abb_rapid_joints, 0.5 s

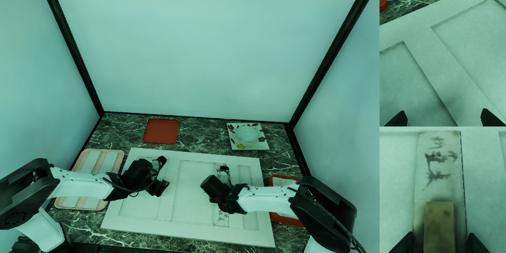R joints 58 104 52 -14 33 51, 281 -145 32, 63 -3 -77, -4 -100 0, 56. L joints -46 96 40 11 -5 -10, 296 119 55, 56 -44 -70, -57 -82 6, 79. Camera -111 -31 817, 69 5 -72, 8 -100 1
T_ROB_R: MoveAbsJ [58.1,104.4,51.8,-13.6,33.1,50.5], vmax, fine, tool0;
T_ROB_R: g_MoveTo 56.0;
T_ROB_L: MoveAbsJ [-45.7,95.9,40.2,11.1,-5.4,-9.8], vmax, fine, tool0;
T_ROB_L: g_MoveTo 79.4;

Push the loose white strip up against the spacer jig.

T_ROB_R: g_MoveTo 55.6;
T_ROB_L: MoveAbsJ [-32.1,96.7,38.4,19.5,28.2,16.7], vmax, fine, tool0;
T_ROB_L: g_MoveTo 80.2;
